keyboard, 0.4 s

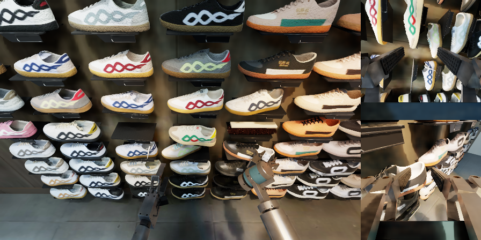R 458 719 539, 63 44 64, 71 0 -70, 50. L -64 656 410, 22 12 97, 12 98 -15, 78. Base. Camera 810, 0 66 75, 100 0 0

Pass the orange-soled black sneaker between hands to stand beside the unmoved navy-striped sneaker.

R> d28 f18 w25 x1 L> z2
